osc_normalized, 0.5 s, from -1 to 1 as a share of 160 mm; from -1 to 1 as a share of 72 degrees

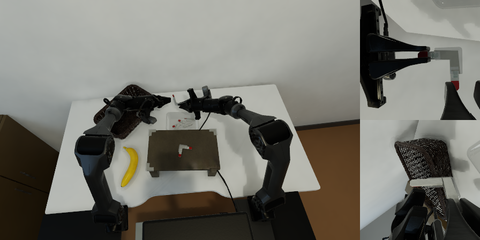R 434 -10 173, 39 78 -49, -55 -23 -80, 9. L 458 59 186, 38 -82 -42, 61 57 -56, 25. Camera -108 25 924, 52 -2 -85, -7 -100 -2

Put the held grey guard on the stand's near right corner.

[0.000, 0.000, 0.000, 0.001, 0.002, -0.001, 1.00, 0.066, -0.158, -0.113, 0.001, 0.015, 0.000, 0.48]
